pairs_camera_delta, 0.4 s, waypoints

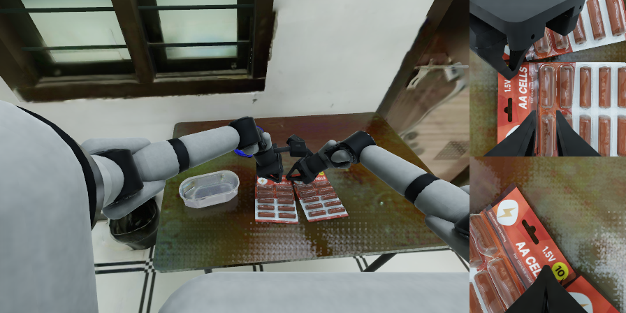R 179 68 759, -61 45 66, 57 -34 75, 0. L 130 64 699, 45 65 62, -4 71 -71, 17. Base. Camera 612, 0 -70 -72

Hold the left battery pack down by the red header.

R: position x=-1 y=+5 z=+5 rotation rx=+0.1 ry=+0.0 rz=+0.0 | L: position x=+2 y=+4 z=+4 grip=+1 | base forward=+0 left=+0 turn_left=+0.0
